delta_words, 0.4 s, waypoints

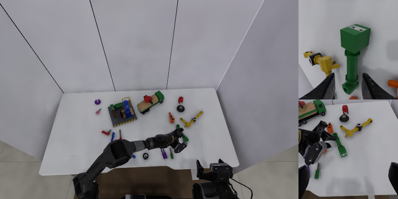R 276 824 199, -7 52 85, 100 6 5, 100. L 182 1008 412, 56 70 45, -62 71 -34, 33. Camera 1071, 0 83 56, 100 1 0

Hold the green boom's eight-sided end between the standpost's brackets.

R right 0 L right 24 down 36 away 21 tipnear 1 close 1
